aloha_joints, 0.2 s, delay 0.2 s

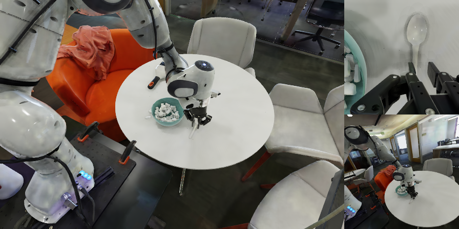R joints -1 45 -25 -120 41 157 120, 471 -282 37, 1 -2 -100, 1 -100 2, 25. Camera -67 -420 756, 58 29 -76, 45 -89 0
[-0.022, 0.779, -0.444, -2.098, 0.711, 2.737, 2.099, 0.29]

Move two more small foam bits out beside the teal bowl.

[0.043, 0.583, -0.526, -2.195, 0.538, 2.643, 1.925, 0.35]
